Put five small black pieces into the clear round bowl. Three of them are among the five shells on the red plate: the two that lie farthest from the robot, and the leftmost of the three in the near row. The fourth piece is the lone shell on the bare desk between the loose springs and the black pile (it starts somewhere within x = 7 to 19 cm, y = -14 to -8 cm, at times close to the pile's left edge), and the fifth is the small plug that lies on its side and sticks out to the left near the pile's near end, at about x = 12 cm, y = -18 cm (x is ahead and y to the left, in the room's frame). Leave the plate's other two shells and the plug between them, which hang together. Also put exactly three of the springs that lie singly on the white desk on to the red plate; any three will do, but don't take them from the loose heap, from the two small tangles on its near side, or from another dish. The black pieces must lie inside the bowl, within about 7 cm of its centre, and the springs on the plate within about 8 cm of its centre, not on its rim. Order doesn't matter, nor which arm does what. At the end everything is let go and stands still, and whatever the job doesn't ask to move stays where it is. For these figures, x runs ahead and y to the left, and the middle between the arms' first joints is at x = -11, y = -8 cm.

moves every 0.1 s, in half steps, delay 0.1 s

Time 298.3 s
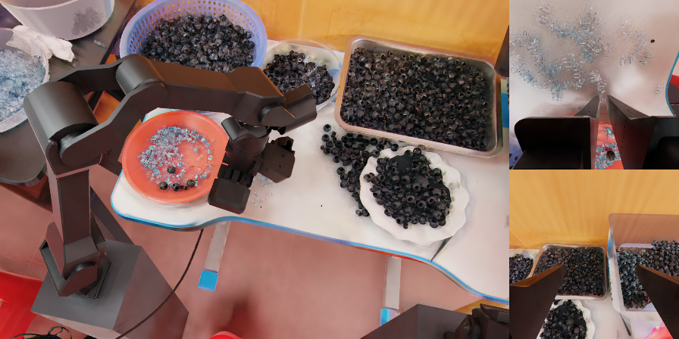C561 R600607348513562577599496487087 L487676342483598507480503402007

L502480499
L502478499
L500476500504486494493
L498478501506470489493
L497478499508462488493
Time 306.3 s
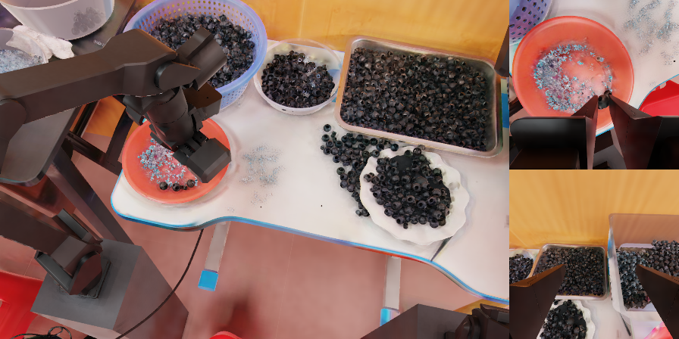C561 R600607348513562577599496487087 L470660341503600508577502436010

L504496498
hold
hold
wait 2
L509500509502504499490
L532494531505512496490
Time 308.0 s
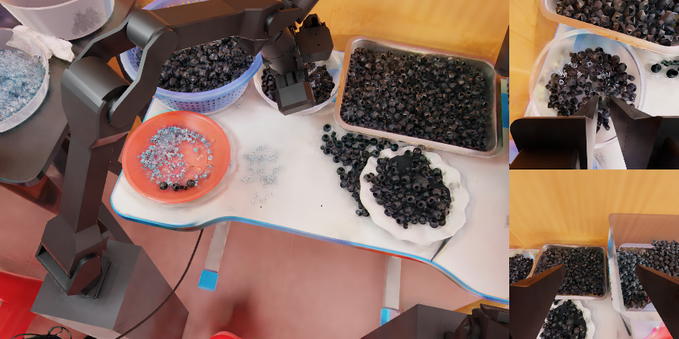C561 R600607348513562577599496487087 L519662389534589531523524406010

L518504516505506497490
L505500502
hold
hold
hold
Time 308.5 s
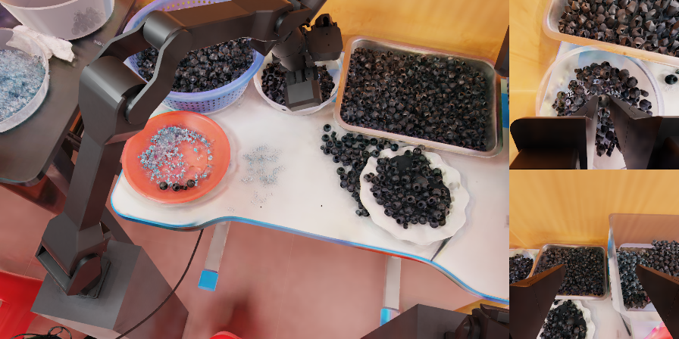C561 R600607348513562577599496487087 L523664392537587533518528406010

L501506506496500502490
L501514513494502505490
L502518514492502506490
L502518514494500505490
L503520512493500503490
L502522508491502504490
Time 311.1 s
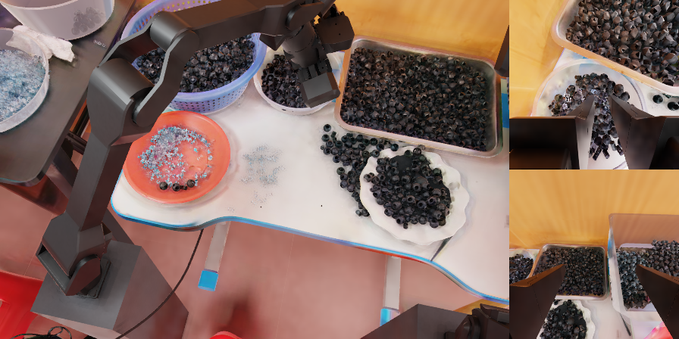C561 R600607348513562577599496487087 L528660390537587532533520408017

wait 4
L498500492498498501500
L496504473492494502500
L492510444486488502500
L487514420479482503500
L476518401476476505500
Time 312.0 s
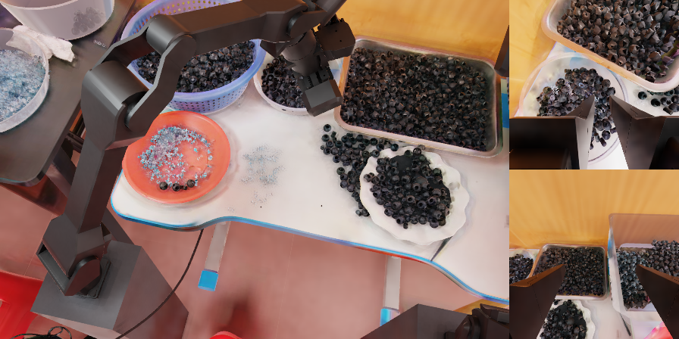C561 R600607348513562577599496487087 L527661382534589529538515409017

L465520386475472507500
L454524376475470512500
L443524372475468514500
L434524376476466515500
L427526384481466515500
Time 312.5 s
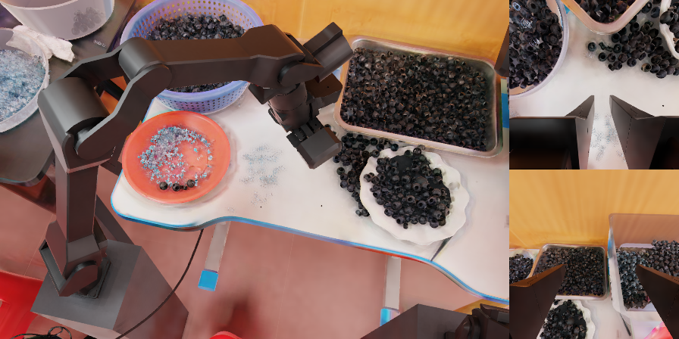C561 R600607348513562577599496487087 L517664352520597517560501420017

L425524396483468516500
L429522412487472515500
L437518430491476513500
L451514450495482509500
L469508470498488505500
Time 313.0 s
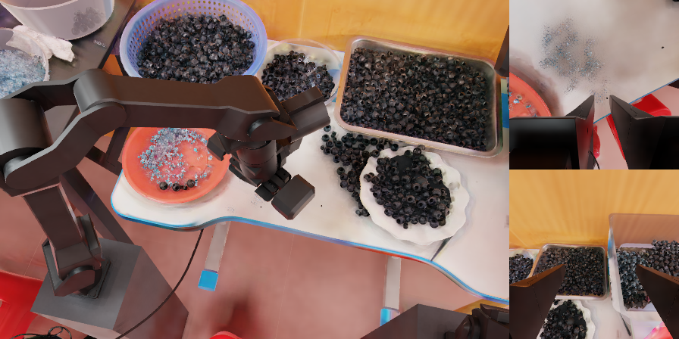C561 R600607348513562577599496487087 L501669329505600509578502437017

L486504489
hold
hold
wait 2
L500510500
L501522502
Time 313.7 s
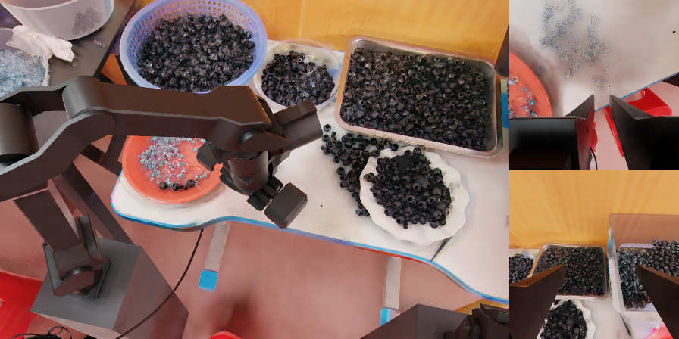C561 R600607348513562577599496487087 L498670327503600508580503440017

L503528501
L503528501
L501516502
L500514500
L503516501
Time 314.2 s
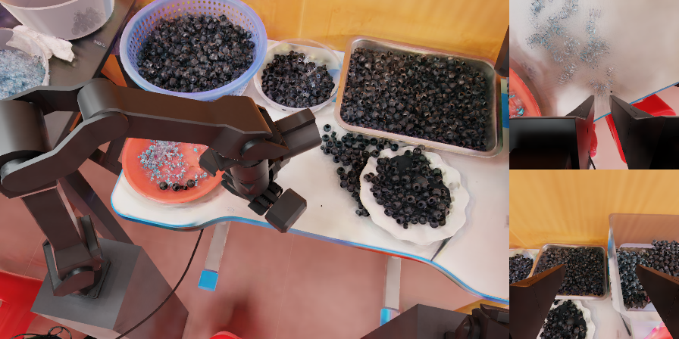C561 R600607348513562577599496487087 L498675327503600508580503440017

L503518501
L501514502
L500506500500500500482
L499502498498500501482
L498502501501500502493
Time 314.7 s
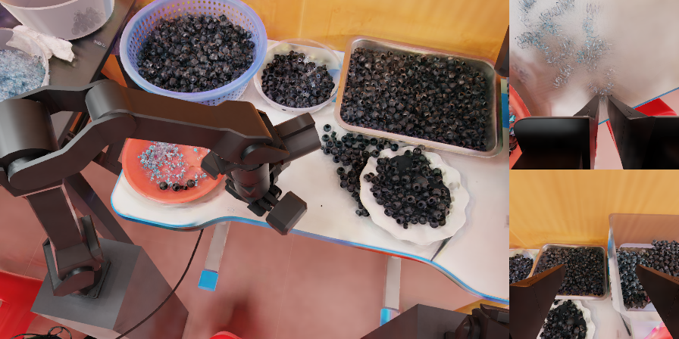C561 R600607348513562577599496487087 L499677327503600508580502440007

L498502501501500502493
L498504501500500500493
L498496501
L497488499
L497482499
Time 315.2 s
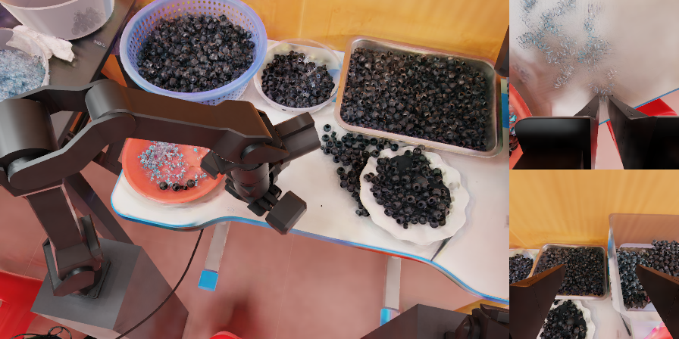C561 R600607348513562577599496487087 L498677327503600508580503440006

L500476500
L498476501501510502493
L498476501503520505493
L496476502503526505493
L496474502504526505493
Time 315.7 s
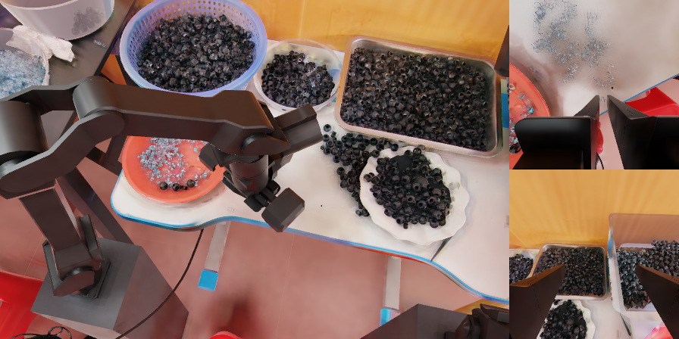C561 R600607348513562577599496487087 L497672327501600509574505433006

L498484501503516503493
L500494500
hold
hold
hold
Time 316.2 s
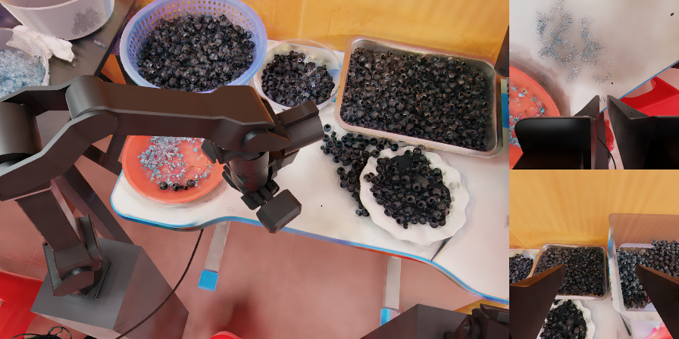C561 R600607348513562577599496487087 L497669328500599510567508427006

L493498508
L469498528
L435498550
L407498561
L388498558
L379502549
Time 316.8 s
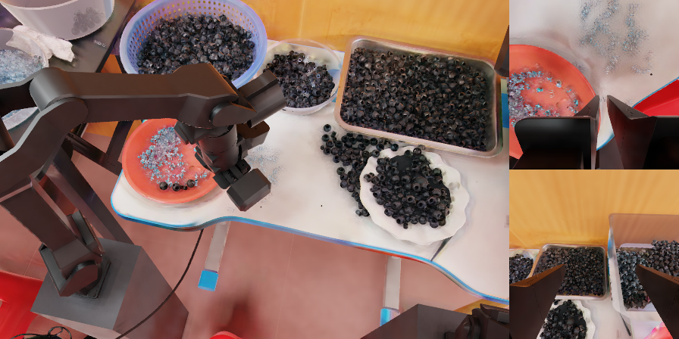C561 R600607348513562577599496487087 L482669337500599510568508427006

L382504535
L396504519
L420504508
L450504501
L479502498
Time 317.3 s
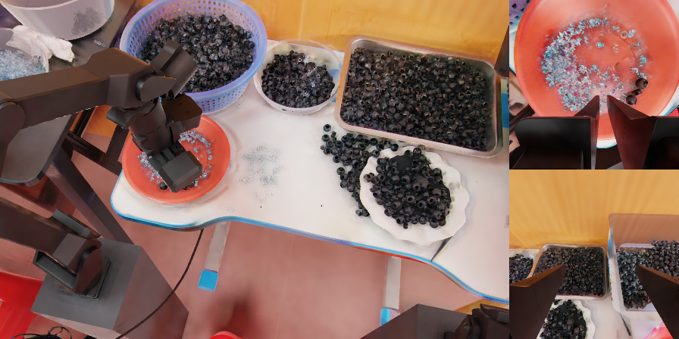C561 R600607348513562577599496487087 L457669344500600510568507427006

hold
hold
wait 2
L500510500
L500518500
L501522502
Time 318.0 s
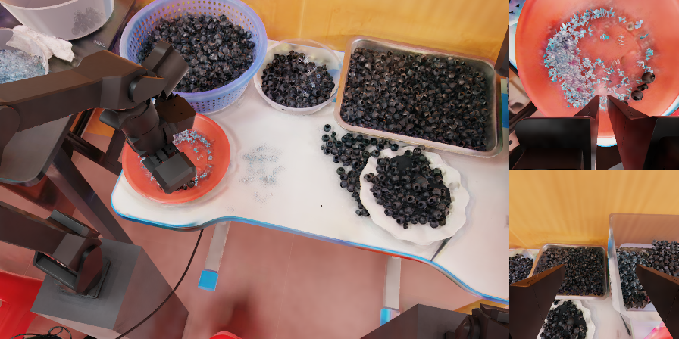C561 R600607348513562577599496487087 L455670344500600510568507427006

L501522502
L500518500
L499514498
L500506500500500500517
L500500500500500500517
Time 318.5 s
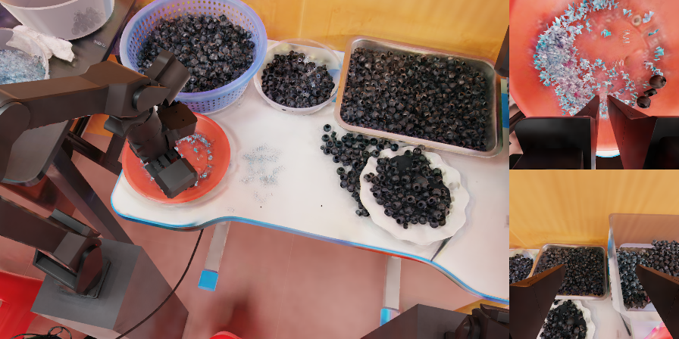C561 R600607348513562577599496487087 L455675344500600510568507427007

L501494497500500500516
L500492496
L501488488492500497500
L501486484486500493500
L502484481483500492500
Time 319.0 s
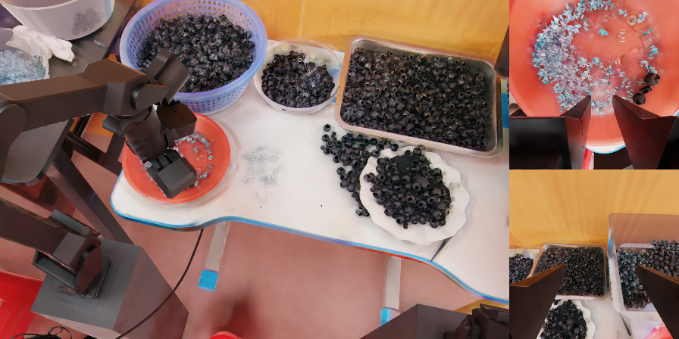C561 R600607348513562577599496487087 L456673342502600507568504427025

L501486478481502493500
L501484482481500493500
L501484482483500492500
L501482482483502492500
L501480484483502492500
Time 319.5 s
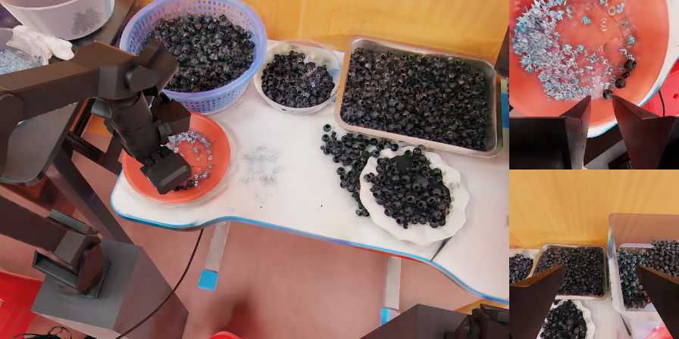C561 R600607348513562577599496487087 L456669337508599492568488427025

L501488493489500496500
hold
hold
hold
hold
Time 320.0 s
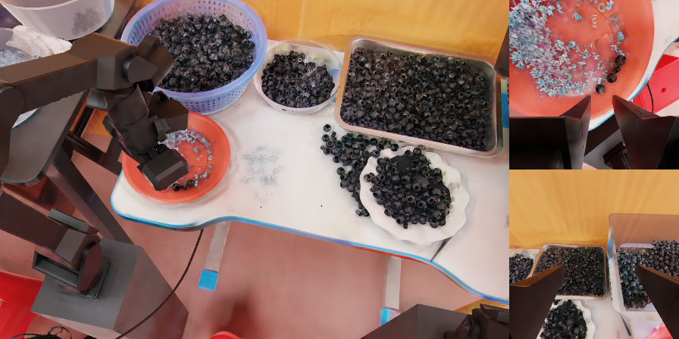C561 R600607348513562577599496487087 L456667336511598485567482428025

L502510499
L505520496
L505526496500502500500
L502528495
L502526495
L503522497500502500500
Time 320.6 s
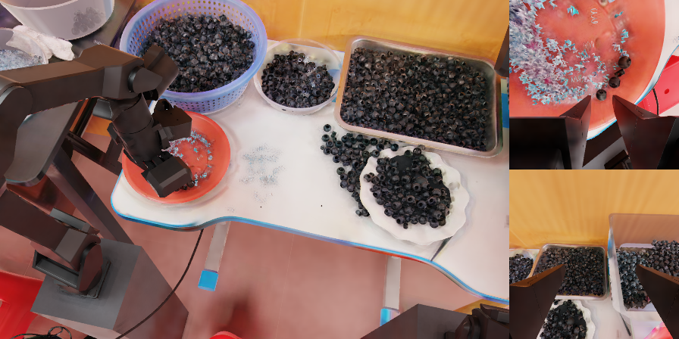C561 R600607348513562577599496487087 L456672335511598485566482427025

L503516497
L501512497
L501506497500500500475
L500502500500500500475
L500502500498500501489
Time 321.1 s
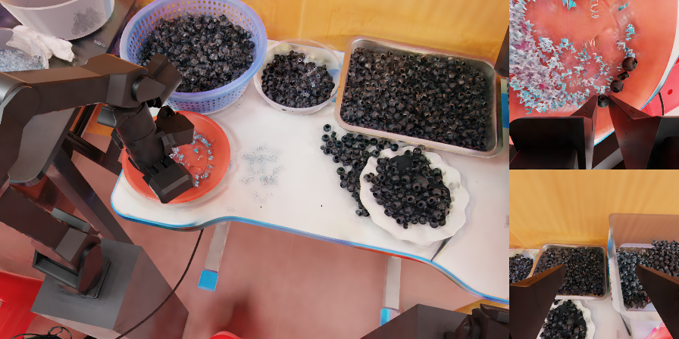C561 R600607348513562577599496487087 L457675335510598486566482427011

L500500500500500500490
L500500500500500500490
L500500500500500500490
L500494500
L501488502
L503480503
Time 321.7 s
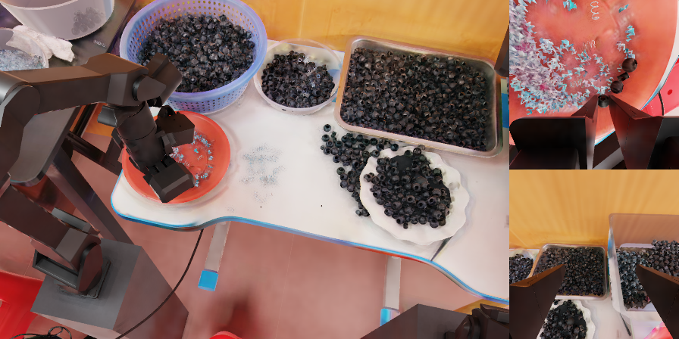C561 R600607348513562577599496487087 L457674335510598485566482427010

L505474502
L508474503509514500490
L510476502518528501490
L514478502522534499490
L516478501520534500490
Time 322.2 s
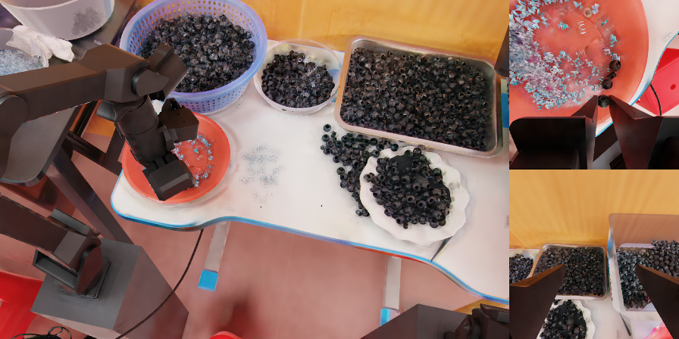C561 R600607348513562577599496487087 L458668335509599491557488419010

L517480499520534500490
L515480500522534501490
L515482500522534501490
L517482499521534502490
L511488499512520501490
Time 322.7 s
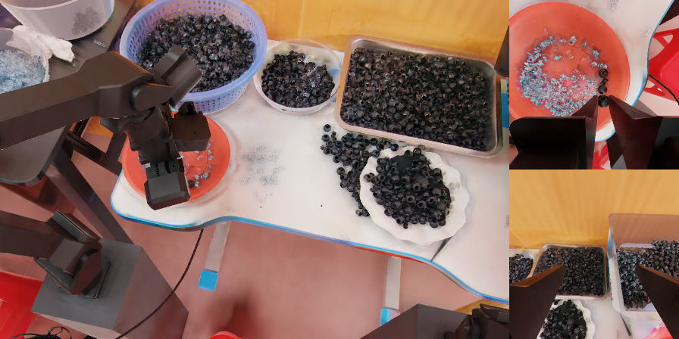C561 R600607348513562577599496487087 L462664336508599507530504405010

L504496500504508500490
hold
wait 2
L506496508
L527490529505500496490
L555484556509502491490
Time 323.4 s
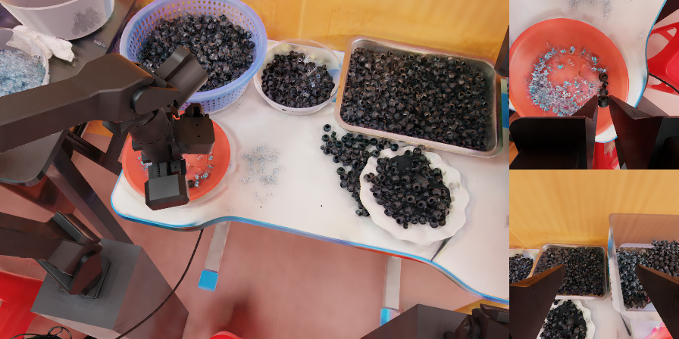C561 R600607348513562577599496487087 L464662337509599510524508403010

L582478581514504487490
L603478600515506484490
L619482610517508484490
L629488617518508483490
L630496614518508481490
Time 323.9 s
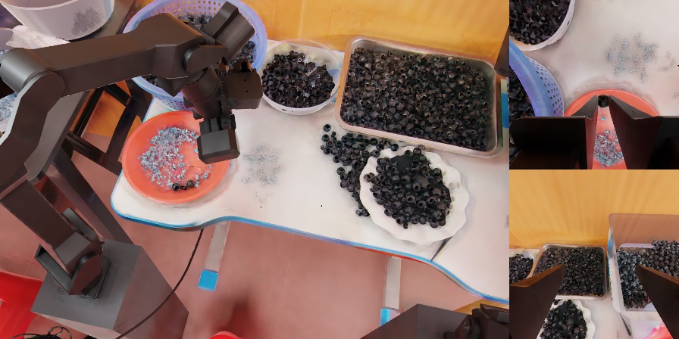C561 R600607348513562577599496487087 L487659361521595521521517404010

L626506607516508482490
L615512592515508484490
L598516574514506487490
L573514554510504489490
L546510532506504493490
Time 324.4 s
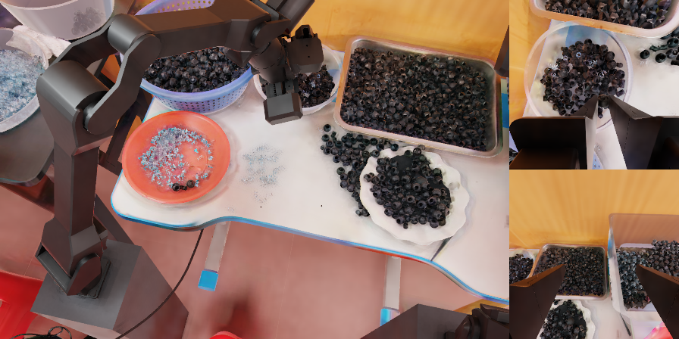C561 R600607348513562577599496487087 L515663384535588532518527405010

L519504513
L503500503
hold
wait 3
L502508508500506509490
L502514514502512519490
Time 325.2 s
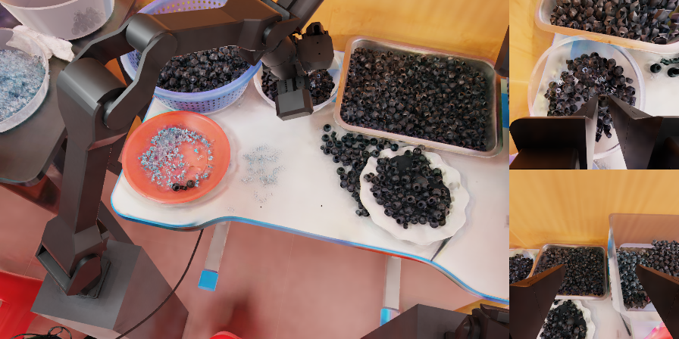C561 R600607348513562577599496487087 L519664387537587532517528405010

L501518517502516523490
L500518515502516523490
L502518514502516523490
L500520513502516523490
L501520511502518523490
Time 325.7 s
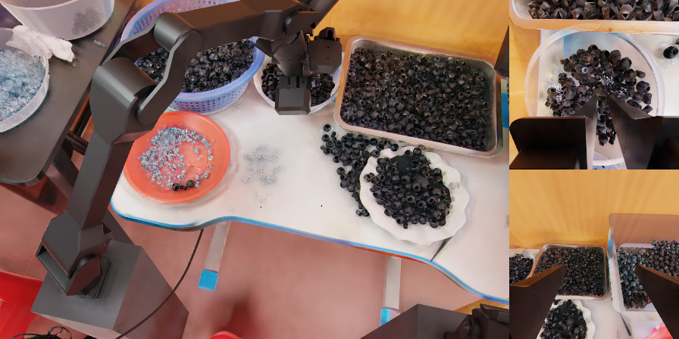C561 R600607348513562577599496487087 L519668391524593529499530405010

L499520507500516524490
L500516504500510513490
L500512504
L501508502500500500520
L498502501500500500520
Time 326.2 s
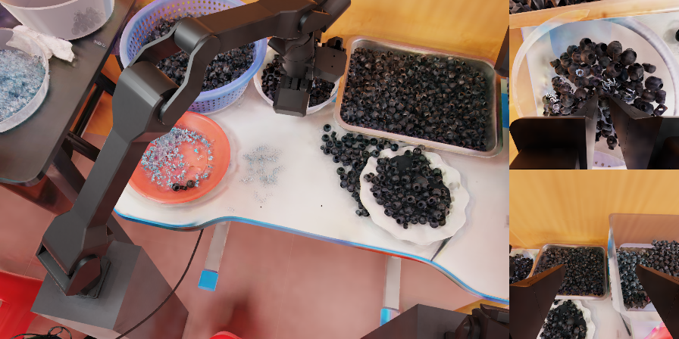C561 R600607348513562577599496487087 L519671393515595527486529405011

L501494497500500500518
L501486497
L500480500501490488500
L501478497500482476500
L503478497499478470500
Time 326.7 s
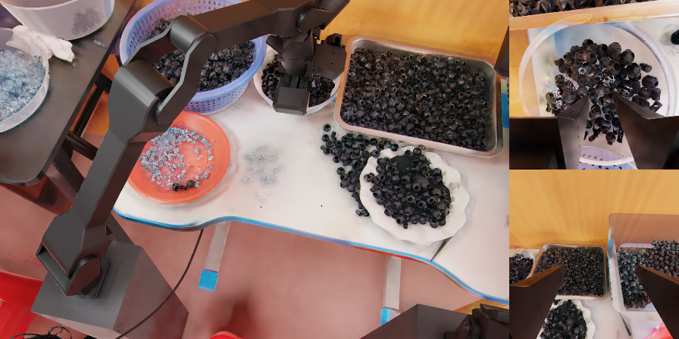C561 R600607348513562577599496487087 L519669392518594528491530405030

L502476495497478469500
L502476495498478468500
L501478493499478470500
L503486497499488483500
L502496499499496494500
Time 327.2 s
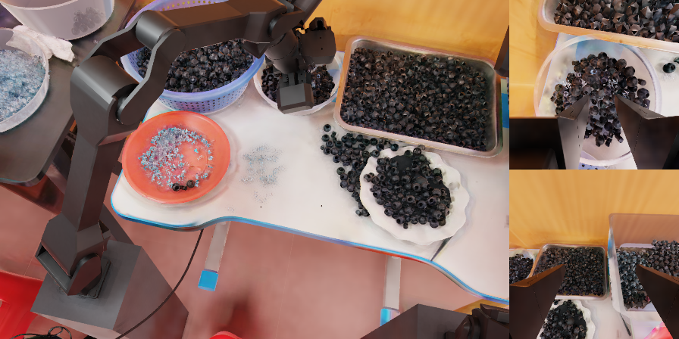C561 R600607348513562577599496487087 L520664391536587533517528406030

hold
hold
hold
hold
L506472480501494497500
L514416439499482489500
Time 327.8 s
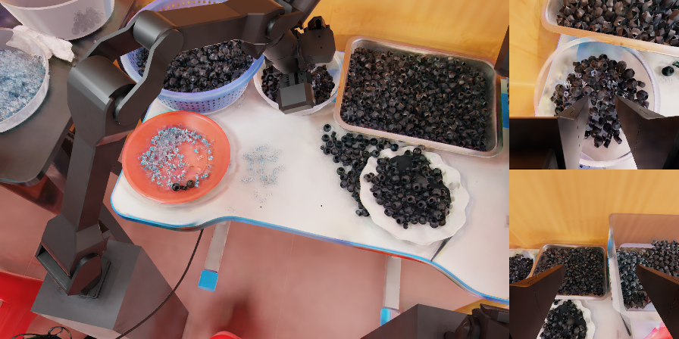C561 R600607348513562577599496487087 L520663390537587533518528406030

L517376404500474480500
L510396416500476480500
L503452459499488489500
L497494493
L496502502
